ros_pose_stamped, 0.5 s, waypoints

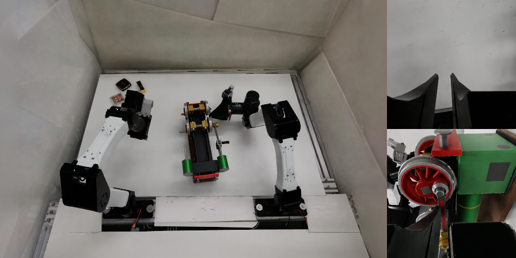R 401 -47 108, 4 100 0, -1 0 -100, 9. L 269 252 141, 37 -8 -93, -21 -98 0, 18. Camera -178 44 953, 51 0 -86, -1 -100 0
right_pose: {position: {x: 0.4011, y: -0.0467, z: 0.1075}, orientation: {x: -0.706, y: 0.016, z: -0.012, w: 0.707}}
right_gripper: {position: 0.0087}
left_pose: {position: {x: 0.2686, y: 0.2521, z: 0.1414}, orientation: {x: 0.976, y: -0.105, z: 0.191, w: 0.022}}
left_gripper: {position: 0.0185}

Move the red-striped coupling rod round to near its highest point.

right_pose: {position: {x: 0.4182, y: -0.0475, z: 0.1148}, orientation: {x: -0.703, y: 0.035, z: -0.043, w: 0.709}}
right_gripper: {position: 0.0055}
left_pose: {position: {x: 0.2686, y: 0.2519, z: 0.1404}, orientation: {x: 0.976, y: -0.102, z: 0.189, w: 0.019}}
left_gripper: {position: 0.0190}
